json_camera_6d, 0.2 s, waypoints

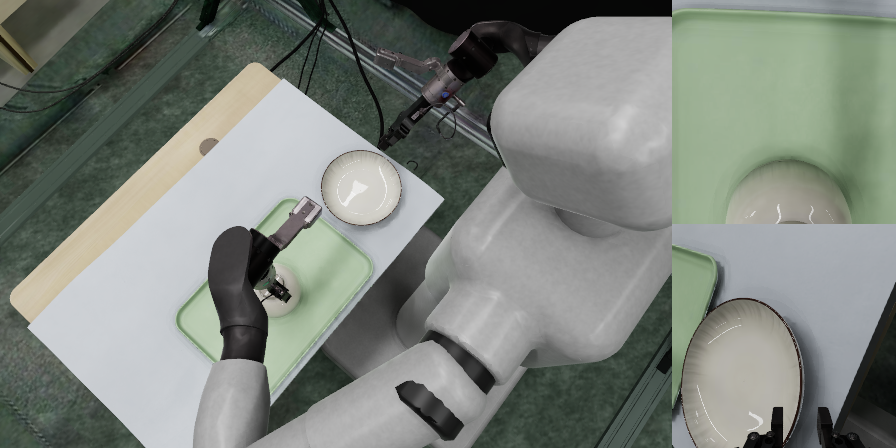R 111 -185 1147, -61 56 56, 20 -58 79, 25. L -131 125 1040, 2 27 96, 81 56 -17, 55. Camera 1100, 0 -30 -95
{"right": {"position": [0.111, -0.185, 1.147], "rotation": [-0.765, -0.595, -0.246, 0.195, -0.579, 0.792], "gripper": 0.025}, "left": {"position": [-0.131, 0.125, 1.040], "rotation": [0.583, -0.785, 0.209, 0.812, 0.558, -0.169], "gripper": 0.055}}

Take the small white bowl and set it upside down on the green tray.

{"right": {"position": [0.112, -0.185, 1.147], "rotation": [-0.764, -0.596, -0.246, 0.195, -0.577, 0.793], "gripper": 0.026}, "left": {"position": [-0.131, 0.125, 1.040], "rotation": [0.585, -0.784, 0.207, 0.811, 0.559, -0.172], "gripper": 0.015}}
